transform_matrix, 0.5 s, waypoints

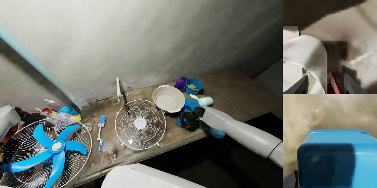R 521 -222 26, -9 19 -98, 92 39 0, 89. L 179 928 83, 2 -10 -99, -96 -29 1, 42. Base. Head 15 52. Camera 143 73 811, 59 16 -79, 26 -97 0
right matrix: -0.385 0.919 -0.087 0.521 0.898 0.394 0.193 -0.222 0.212 -0.004 -0.977 0.026; gripper: 0.089
left matrix: 0.291 -0.956 0.023 0.179 -0.951 -0.292 -0.099 0.928 0.102 0.007 -0.995 0.083; gripper: 0.042
base: 0.000 0.000 0.000
head: 0.259 0.913

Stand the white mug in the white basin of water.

right matrix: -0.385 0.919 -0.084 0.523 0.899 0.394 0.194 -0.222 0.211 -0.001 -0.977 0.028; gripper: 0.049
left matrix: 0.291 -0.957 0.024 0.179 -0.952 -0.292 -0.097 0.929 0.100 0.006 -0.995 0.083; gripper: 0.000
